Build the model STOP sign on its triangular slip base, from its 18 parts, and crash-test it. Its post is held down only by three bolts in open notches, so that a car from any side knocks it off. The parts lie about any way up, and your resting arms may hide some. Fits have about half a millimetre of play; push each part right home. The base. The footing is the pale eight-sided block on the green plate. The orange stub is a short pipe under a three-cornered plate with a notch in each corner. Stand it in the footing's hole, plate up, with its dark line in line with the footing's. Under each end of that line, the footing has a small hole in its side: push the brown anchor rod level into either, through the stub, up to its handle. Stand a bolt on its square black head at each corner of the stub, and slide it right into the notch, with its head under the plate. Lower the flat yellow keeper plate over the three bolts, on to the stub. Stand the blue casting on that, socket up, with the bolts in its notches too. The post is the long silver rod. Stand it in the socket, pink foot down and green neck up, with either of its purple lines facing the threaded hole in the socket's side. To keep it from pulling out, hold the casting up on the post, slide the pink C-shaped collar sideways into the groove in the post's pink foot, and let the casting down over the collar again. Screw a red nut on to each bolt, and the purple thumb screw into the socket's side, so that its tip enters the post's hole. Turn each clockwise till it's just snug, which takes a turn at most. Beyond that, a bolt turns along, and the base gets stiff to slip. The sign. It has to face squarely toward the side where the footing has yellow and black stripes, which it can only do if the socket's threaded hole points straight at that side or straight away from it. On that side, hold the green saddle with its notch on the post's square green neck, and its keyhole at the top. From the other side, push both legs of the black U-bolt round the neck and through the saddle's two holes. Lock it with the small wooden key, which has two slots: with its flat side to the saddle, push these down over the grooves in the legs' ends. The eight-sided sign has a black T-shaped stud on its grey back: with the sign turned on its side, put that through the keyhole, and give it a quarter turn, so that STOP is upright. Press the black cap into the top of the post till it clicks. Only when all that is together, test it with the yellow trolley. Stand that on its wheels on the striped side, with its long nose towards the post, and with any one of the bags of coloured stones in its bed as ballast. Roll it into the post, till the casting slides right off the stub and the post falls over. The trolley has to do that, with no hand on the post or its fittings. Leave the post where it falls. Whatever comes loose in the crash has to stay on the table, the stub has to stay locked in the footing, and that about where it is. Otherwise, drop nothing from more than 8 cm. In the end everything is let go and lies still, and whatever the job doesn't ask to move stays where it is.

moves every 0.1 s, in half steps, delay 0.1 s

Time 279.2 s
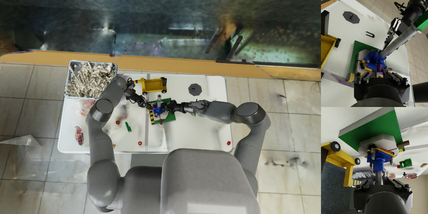C572 R499819354416549522475501403022e603707304 L490828355571565473515449415019e430720309

R497502495 L499498494545502508490
R497502495 L500498496543502509490
R497502495 L500498496544502507490
R497502495 L500500496544500507490
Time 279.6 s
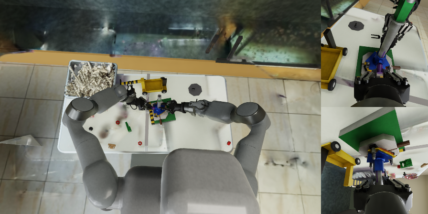C572 R499819354416549522475501403022e603707304 L490828355567574496517480403020e412706306

R497500495 L500500496544500507490
R497500495 L500500496544500507490
R497500495 L500500496544500507490
R497500495 L500500496542500508490
